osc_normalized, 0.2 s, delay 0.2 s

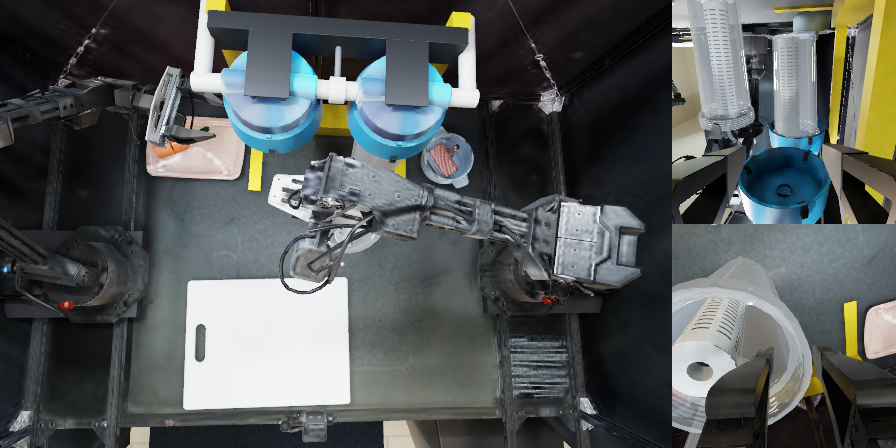R 102 -1 253, 2 8 -100, 22 97 9, 31. L 291 196 182, -22 -98 0, 98 -22 1, 60. Camera -7 0 856, 14 -5 -99, -1 -100 5

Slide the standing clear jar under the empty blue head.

[-0.001, -0.002, 0.081, -0.004, 0.001, 0.000, -0.06, 0.000, 0.000, 0.000, 0.000, 0.000, 0.000, -1.00]
